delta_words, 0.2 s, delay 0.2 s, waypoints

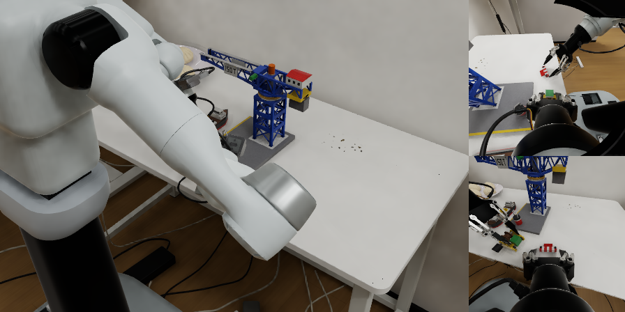R 42 899 1014, 27 74 61, 91 1 -41, 79. L -54 874 1094, 41 82 -40, -70 -1 -72, 42. Camera 919, 0 61 79, 100 0 0

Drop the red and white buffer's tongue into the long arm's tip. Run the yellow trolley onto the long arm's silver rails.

R right 3 down 5 away 4 tipaway 0 close 40 L right 2 down 8 near 2 tipaway 0 close 42
